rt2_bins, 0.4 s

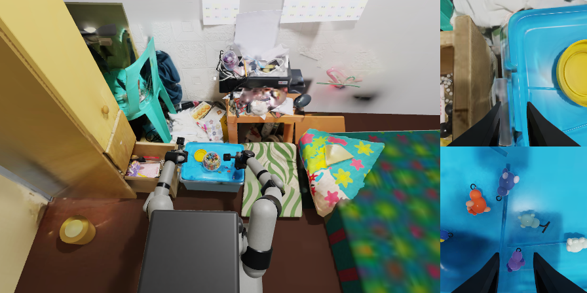R 530 -124 20, 2 17 -98, 100 -5 1, 32. L 572 220 70, 56 -5 -83, -11 -99 -1, 24. Camera -166 -32 1327, 54 1 -84, 3 -100 0

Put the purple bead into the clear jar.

0 129 128 127 128 128 128 241 128 128 128 128 128 128 187
